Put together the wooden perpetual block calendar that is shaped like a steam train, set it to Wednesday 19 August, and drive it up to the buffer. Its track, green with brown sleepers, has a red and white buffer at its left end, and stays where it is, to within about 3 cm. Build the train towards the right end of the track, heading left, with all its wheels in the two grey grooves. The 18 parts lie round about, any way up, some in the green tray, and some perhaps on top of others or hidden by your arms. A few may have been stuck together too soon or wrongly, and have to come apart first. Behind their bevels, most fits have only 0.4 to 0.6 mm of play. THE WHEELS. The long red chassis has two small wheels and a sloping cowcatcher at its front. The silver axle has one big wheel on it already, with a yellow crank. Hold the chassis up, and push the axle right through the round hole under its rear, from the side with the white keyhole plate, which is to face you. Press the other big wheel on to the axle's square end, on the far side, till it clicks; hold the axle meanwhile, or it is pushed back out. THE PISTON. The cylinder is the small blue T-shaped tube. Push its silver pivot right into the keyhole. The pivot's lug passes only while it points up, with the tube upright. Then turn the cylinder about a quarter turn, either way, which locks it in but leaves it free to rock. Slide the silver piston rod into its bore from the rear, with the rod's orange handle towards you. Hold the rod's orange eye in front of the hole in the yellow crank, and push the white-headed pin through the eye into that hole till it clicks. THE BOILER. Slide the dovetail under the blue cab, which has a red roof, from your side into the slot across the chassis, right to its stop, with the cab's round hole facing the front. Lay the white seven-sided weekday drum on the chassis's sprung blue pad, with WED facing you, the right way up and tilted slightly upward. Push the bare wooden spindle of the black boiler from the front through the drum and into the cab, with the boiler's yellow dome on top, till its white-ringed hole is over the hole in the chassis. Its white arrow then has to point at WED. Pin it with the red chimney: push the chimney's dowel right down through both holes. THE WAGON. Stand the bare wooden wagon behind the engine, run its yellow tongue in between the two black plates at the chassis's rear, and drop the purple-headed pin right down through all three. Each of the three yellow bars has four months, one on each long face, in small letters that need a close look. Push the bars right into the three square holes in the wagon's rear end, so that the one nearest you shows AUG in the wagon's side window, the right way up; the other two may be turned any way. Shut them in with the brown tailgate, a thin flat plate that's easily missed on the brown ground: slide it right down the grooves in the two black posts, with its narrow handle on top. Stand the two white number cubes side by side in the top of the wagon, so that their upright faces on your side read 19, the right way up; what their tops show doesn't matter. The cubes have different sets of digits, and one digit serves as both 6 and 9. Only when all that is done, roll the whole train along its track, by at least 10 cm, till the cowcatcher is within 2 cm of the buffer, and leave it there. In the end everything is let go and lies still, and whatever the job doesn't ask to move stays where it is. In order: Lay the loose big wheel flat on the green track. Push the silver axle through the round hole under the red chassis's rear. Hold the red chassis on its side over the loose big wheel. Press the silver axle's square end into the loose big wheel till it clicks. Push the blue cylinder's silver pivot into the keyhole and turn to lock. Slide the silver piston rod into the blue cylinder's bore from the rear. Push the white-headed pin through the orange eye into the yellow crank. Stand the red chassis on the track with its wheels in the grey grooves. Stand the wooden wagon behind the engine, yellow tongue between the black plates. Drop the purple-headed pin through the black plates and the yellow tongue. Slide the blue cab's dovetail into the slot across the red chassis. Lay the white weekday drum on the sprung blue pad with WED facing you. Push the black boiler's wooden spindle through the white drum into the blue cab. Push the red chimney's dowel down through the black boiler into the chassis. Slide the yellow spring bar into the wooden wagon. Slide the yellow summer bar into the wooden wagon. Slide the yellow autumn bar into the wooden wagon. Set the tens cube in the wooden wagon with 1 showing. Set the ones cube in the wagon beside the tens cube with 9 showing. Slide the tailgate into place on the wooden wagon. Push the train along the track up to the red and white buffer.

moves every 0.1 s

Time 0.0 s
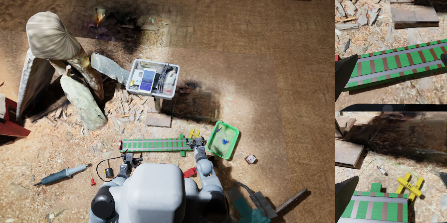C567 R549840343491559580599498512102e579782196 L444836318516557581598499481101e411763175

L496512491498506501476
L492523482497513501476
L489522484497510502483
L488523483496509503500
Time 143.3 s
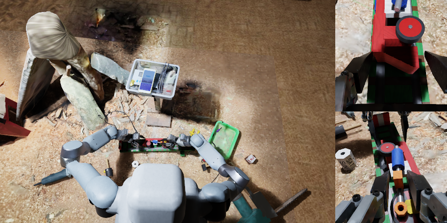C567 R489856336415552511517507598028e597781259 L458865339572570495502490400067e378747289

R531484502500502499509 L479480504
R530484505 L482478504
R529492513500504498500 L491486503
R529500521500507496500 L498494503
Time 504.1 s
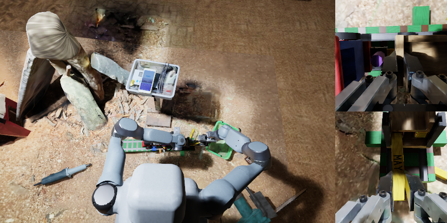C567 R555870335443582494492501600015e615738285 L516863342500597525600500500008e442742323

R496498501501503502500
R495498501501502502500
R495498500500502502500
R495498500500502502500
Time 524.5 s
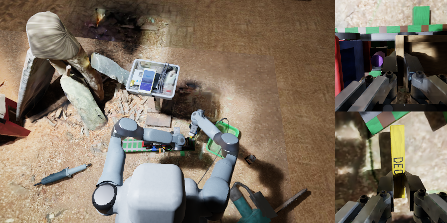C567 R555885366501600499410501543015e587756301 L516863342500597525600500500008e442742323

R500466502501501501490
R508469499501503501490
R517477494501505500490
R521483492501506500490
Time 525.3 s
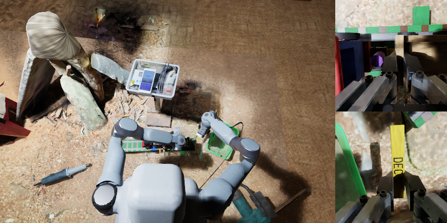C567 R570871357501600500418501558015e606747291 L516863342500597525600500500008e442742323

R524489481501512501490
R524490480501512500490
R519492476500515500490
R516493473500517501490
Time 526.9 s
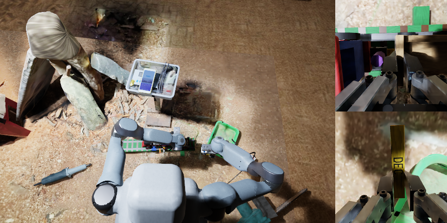C567 R582874315501600500504500600015e625744260 L516863342500597525600500500008e442742323

R475516479500515500490e494521490
R474513484501512501490
R473513487500510501490
R475514490500510500490
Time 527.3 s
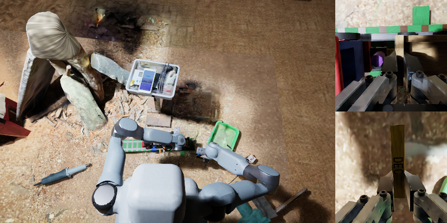C567 R570881308498600499522501597015e623748261 L516863342500597525600500500008e442742323

R483509495500505498490
R493508496501505495490e485473559
R499507497501504496490e487486536
R491508496500503498490
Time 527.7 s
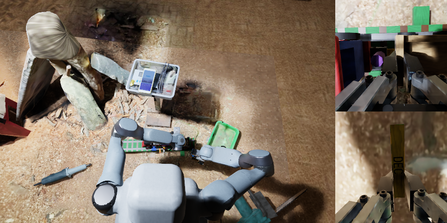C567 R565885305501600499530500595015e618742278 L516863342500597525600500500008e442742323

R488507498501503499490
R487506499501502500490
R493503499
R493503500500502500490e492498512
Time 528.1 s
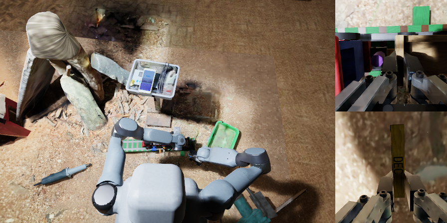C567 R561887303501600500534500594015e615744282 L516863342500597525600500500008e442742323

R493503501e490497516
R493503502501501500490
R495503501
R493503500500501500490e491498513
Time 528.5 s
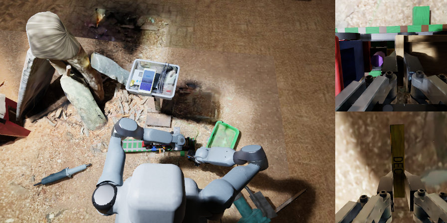C567 R558889303501600500536500593015e613744285 L516863342500597525600500500008e442742323

R491502501500502500490e489496516
R495501504
R499500503
R499499503e498496505
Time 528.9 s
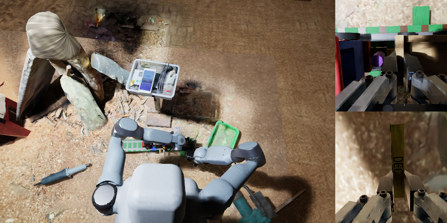C567 R557890302501600499537500593015e610743289 L516863342500597525600500500008e442742323

R499499503e498496505
R499499504
R499499503
R499499503
R499499503
R498499502
R498499503
R498499503
R499499502
R499498502
R499498502
R499499502
R499499503
R499499503
R499499502
R499499502
R499499502
R499499502
R499499502
R499499502
R499499502
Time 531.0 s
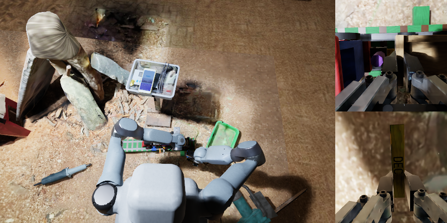C567 R557890303501600500537500593015e609743290 L516863342500597525600500500008e442742323

hold
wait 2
R500502500
R500504500
R500506500
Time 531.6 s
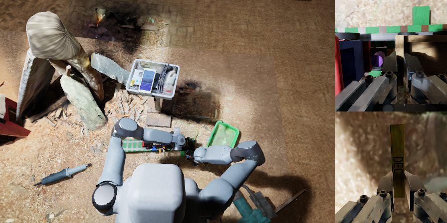C567 R556890304501600500537499593015e609743291 L516863342500597525600500500008e442742323

R500507499e488495515
R501506499e486493519
R505504501
R505504501
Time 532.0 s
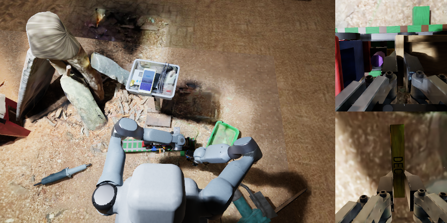C567 R556892303501600500537500593015e605742296 L516863342500597525600500500008e442742323

R502505500e490497511
R501505499e488496513
R503504500
R500500500
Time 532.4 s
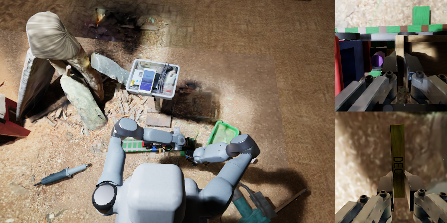C567 R556893303501600500537500593015e602741299 L516863342500597525600500500008e442742323

hold
R501499500
R501500499
hold
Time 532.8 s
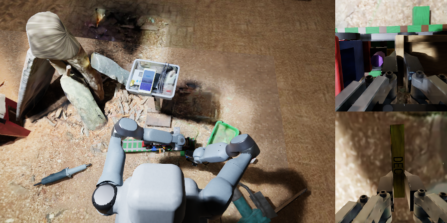C567 R555893303501600500537500593015e602741299 L516863342500597525600500500008e442742323

R502500499500500500521
R502500499500500500521
R502500499499500500517
R501500499499500500505
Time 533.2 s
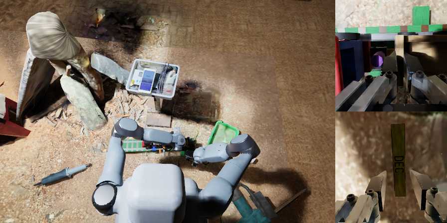C567 R555892303500600499537501593033e603740299 L516863342500597525600500500008e442742323

R502501501
R502501500
hold
R502496499503500506500
R503491499505500512500
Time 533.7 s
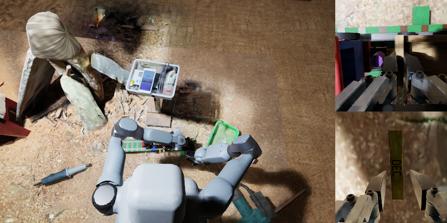C567 R555891304494600503537500593033e605739296 L516863342500597525600500500008e442742323

R509492495505500514500
R507495496506500516500
R508497495506500516500
R510499494506500516500
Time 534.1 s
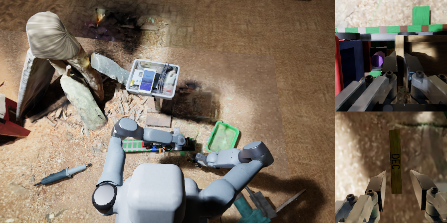C567 R556888304469594513536499593033e615736287 L516863342500597525600500500008e442742323

R509500494506500516500
R511501495506500515500
R511501495506500515500
R512501495506500515500
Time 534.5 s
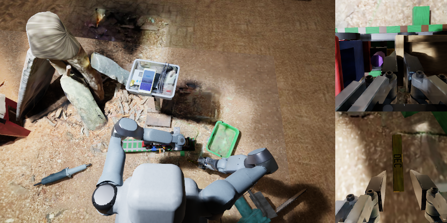C567 R557887303447582521536499593033e619738279 L516863342500597525600500500008e442742323

R511501496506500515500
R511501497506500515500
R509503498503500508500e502516484
R507505498e503507488
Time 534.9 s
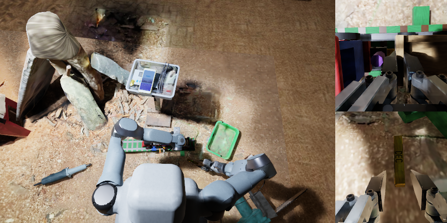C567 R559887301434571526536499593033e619744274 L516863342500597525600500500008e442742323

R502501502
hold
R502501499
R502501499
R502501499
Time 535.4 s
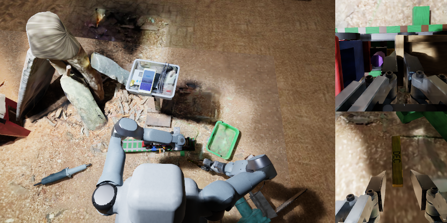C567 R559887302435571526536499593033e620745273 L516863342500597525600500500008e442742323

hold
hold
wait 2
R495504502501501498500
R491508504501502497500
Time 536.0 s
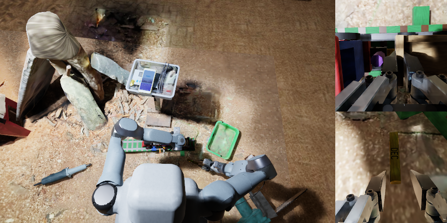C567 R560889302437572528537497593033e620745273 L516863342500597525600500500008e442742323

R486507503500501497500
R488505503500501498500
R490503503501501498500e501505495
R493502502e502504493
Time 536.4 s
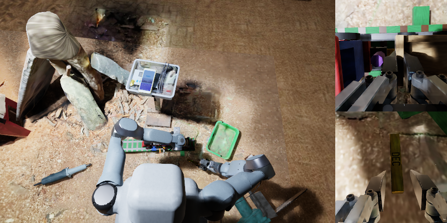C567 R556891303440575529538495592033e619747274 L516863342500597525600500500008e442742323

R494502501
R495505502
R494506503
R494504503
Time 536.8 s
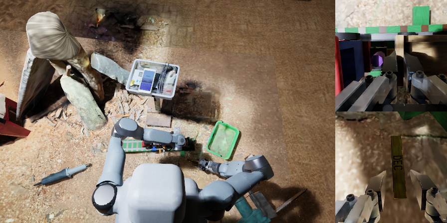C567 R554892304440575529538495592033e618748274 L516863342500597525600500500008e442742323

R497502502
Re501502496
R499501501500500500467e501502496
R500500500500500500467
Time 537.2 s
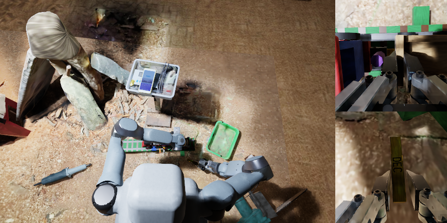C567 R554893304440575529538495592019e618749273 L516863342500597525600500500008e442742323

R500500500500500500478
R500500500500500500487
R500500500500500500487
R500500500500500500487
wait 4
R503487501
R506474501
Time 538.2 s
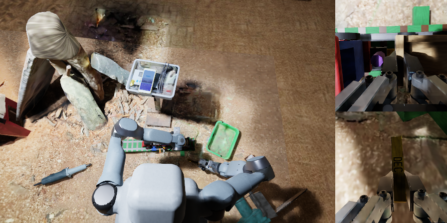C567 R555890304440575529538495592015e619747272 L516863342500597525600500500008e442742323

R519477504500499501490
R527487505500497502490
R525496506
R528498507500498499490e506497489
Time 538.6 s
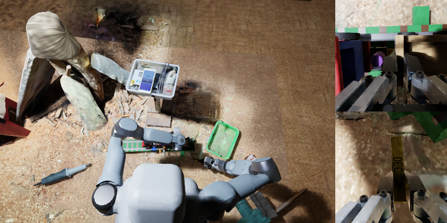C567 R564885305438574526535496594015e623742269 L516863342500597525600500500008e442742323

R530496505500497501490e506498487
R528496508
R527496509500498500490
R527492511499495501490
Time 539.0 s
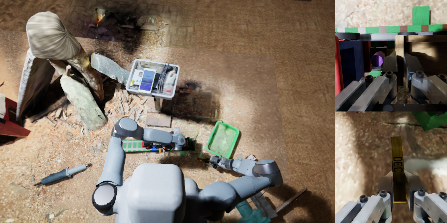C567 R575883306436573523531498595015e624741266 L516863342500597525600500500008e442742323

R527494515501497500490
R523491520501495500490e500502497
R521488521499492501490e498505499
R518489523501496501490
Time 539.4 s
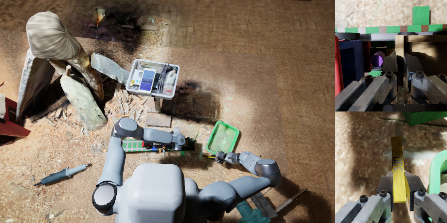C567 R584879313434573517523498597015e624742267 L516863342500597525600500500008e442742323

R510489525501495501490
R503486526500491502490
R494482539501491501490
R487484537501492501490e491506513
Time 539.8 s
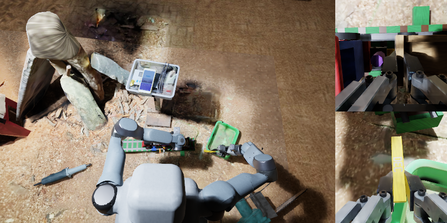C567 R584874323431572508512500599015e621743272 L516863342500597525600500500008e442742323

R483487528501493502490e493508508
R477490524501496502490
R472492519500496501490
R477493513500497501490
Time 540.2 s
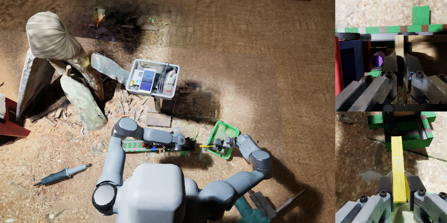C567 R576871331429571504505500600015e618745276 L516863342500597525600500500008e442742323

R478494511500497501490
R478496508e498504500
R472494510500497501490e497506501
R474494510501498502490
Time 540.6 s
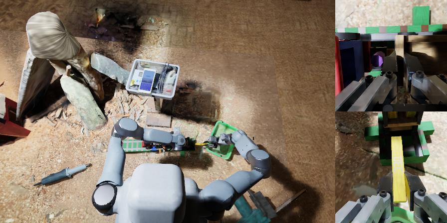C567 R568869335429571501502500600015e617746277 L516863342500597525600500500008e442742323

R480496507
R488497504
R490497505500498501490
R490498505
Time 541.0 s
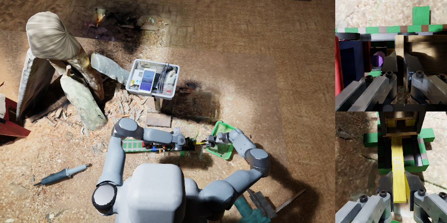C567 R564869336429570500501501600015e616747278 L516863342500597525600500500008e442742323

R489497506e498505500
R491497505e499504498
R490497504
R491499502
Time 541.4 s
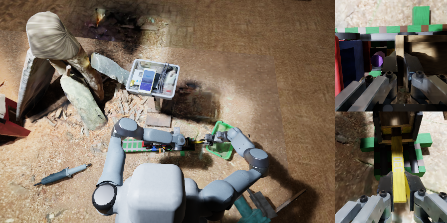C567 R561868338429570500501501600015e616748278 L516863342500597525600500500008e442742323

R491499502500498501490
R493498503
R497498503
R499498502
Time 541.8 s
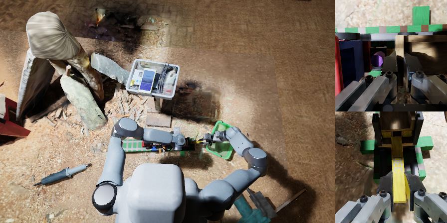C567 R559868338429570499499501600015e615748279 L516863342500597525600500500008e442742323

R499499501
R499499501
R498499501
R498499501
R499499501
R499499501
R498499501
R498499501
R498499501
R498499501
R498499501
R498499501
R498499501
R499499501
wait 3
R497498498500504495509
R495496496499508491500
R491493491499509491500
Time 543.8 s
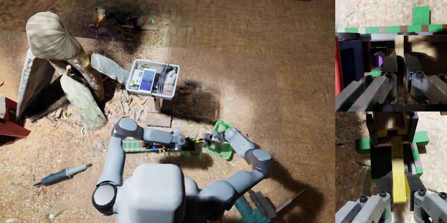C567 R559867339435576505508501600015e619744276 L516863342500597525600500500008e442742323

R489494490499509491500
R492496491499504495500
R493497493499502497500
R498501496499504495500
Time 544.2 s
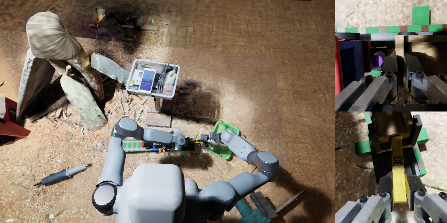C567 R556866337442581508516501599015e622740273 L516863342500597525600500500008e442742323

R498502496499503497500
R498504497
R502506498
R502507498
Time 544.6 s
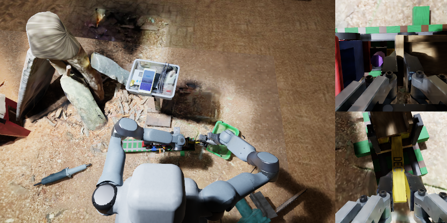C567 R556867336444582509517501598015e622740272 L516863342500597525600500500008e442742323

R502507498
R501507498
R501505497
R501504497
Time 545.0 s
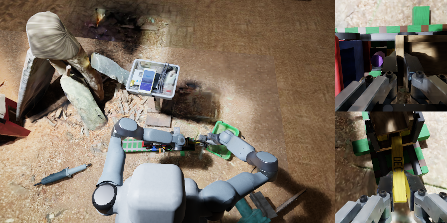C567 R556868336444582509517501598015e622741273 L516863342500597525600500500008e442742323

R501503498
R501502498
R501502498
R501502498
R501502498
R500502497
R500502497
R501501498
R501501498
R500501498
R500501498
R501501498
R501501498
R501501498
R501501498
R501501498
R500501498
R500501498
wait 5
R500501500
R499500500
R498500501
R498500502
R497500502
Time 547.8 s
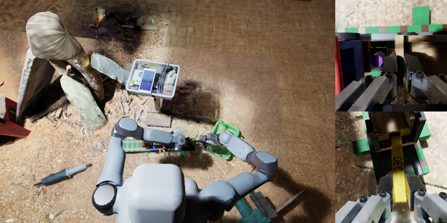C567 R555869336444582509517501598015e621741273 L516863342500597525600500500008e442742323

R497499502
R497499502
R496499502
R496499502
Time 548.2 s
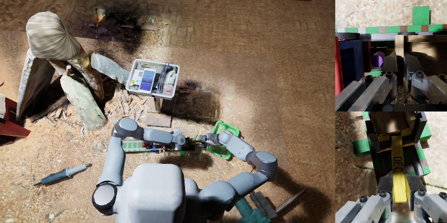C567 R555869336444582509518502598015e621741273 L516863342500597525600500500008e442742323

R496499502
R496499502
R496499502
R497499501
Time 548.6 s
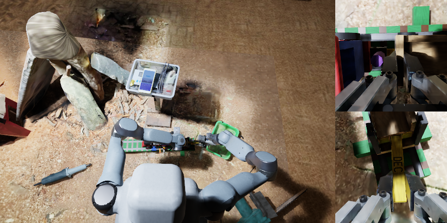C567 R554869336444582509517502598015e621741273 L516863342500597525600500500008e442742323

R497499501
R498499500
R498499500
R498499499
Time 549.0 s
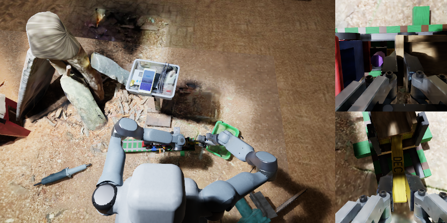C567 R554869336444582509518501598015e621741273 L516863342500597525600500500008e442742323

R498499499
R498499500500499501500
R498499500500497501500
R498500501500496501500
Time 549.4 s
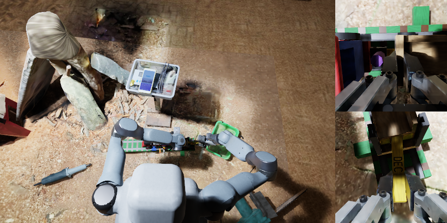C567 R554869336443582508516501599015e621741274 L516863342500597525600500500008e442742323

R497500502500495501500
R497499502500495501500
R497499502500495501500
R497499502500495501500
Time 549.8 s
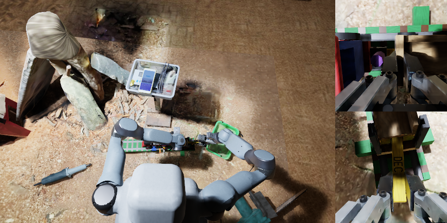C567 R554869337442581505510501600015e620742276 L516863342500597525600500500008e442742323

R497499502500495501500
R496500502500496501500
R495500502500496501500
R495500502500497501500
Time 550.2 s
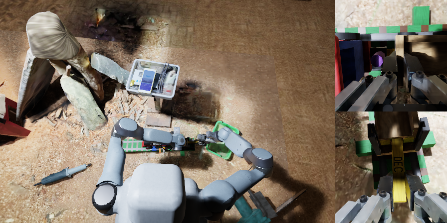C567 R553869338441581502505501600015e618743278 L516863342500597525600500500008e442742323

R495500502500497502500
R495499502500497502500
R494499502500497502500
R494499502500497502500
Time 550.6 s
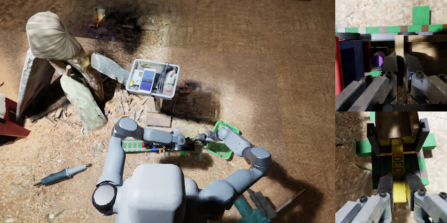C567 R553869338440580500502501600015e617744279 L516863342500597525600500500008e442742323

R493499502500497502500
R493499501
R494499501
R495499501
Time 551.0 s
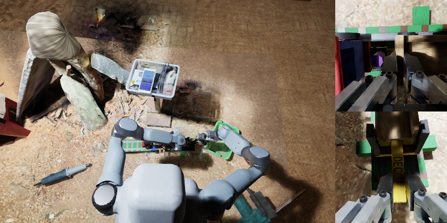C567 R552870338439580499500502600015e616744280 L516863342500597525600500500008e442742323

R495498501
R495498501
R495498500
R495498500
R495498501
R496498501
R496498501
R495498501
R495498501
R496498501
R496498501
R495498501
R495498501
R496498501
R496498500
R495498501
R495498501
R496498501
R496498501
R495498501
R495498501
R496498501
R498499500500500501514
R500500500500500500509
